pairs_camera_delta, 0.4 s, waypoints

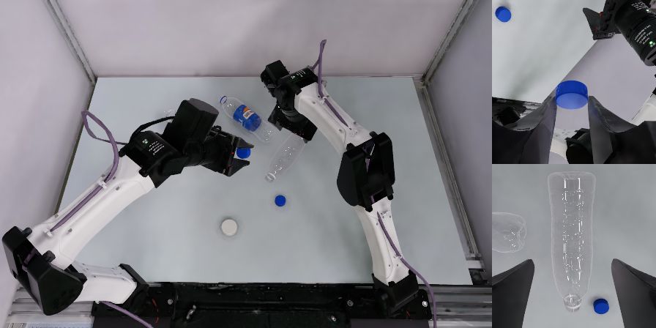R 136 -91 1037, 28 14 95, 83 46 -31, 81. L -7 -25 808, 46 -9 88, 29 -92 -25, 29. Camera 959, -2 -52 -86

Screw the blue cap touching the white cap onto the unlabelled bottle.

R: grip=-1 | L: position x=+1 y=-21 z=-27 rotation rx=+6.3 ry=+3.3 rz=-1.9 grip=-29
